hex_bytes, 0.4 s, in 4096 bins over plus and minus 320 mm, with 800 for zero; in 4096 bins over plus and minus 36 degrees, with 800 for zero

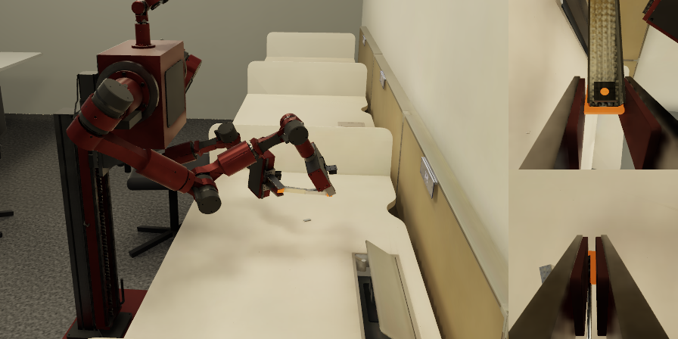R 245 725 1787, 49 84 23, 5 23 -97, 4. L 79 720 1782, 52 25 -82, 10 -97 -23, 20. Camera 871, 0 34 94, 100 0 0

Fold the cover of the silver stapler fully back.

800800800800800800FFF7D980985380A8447FA75A
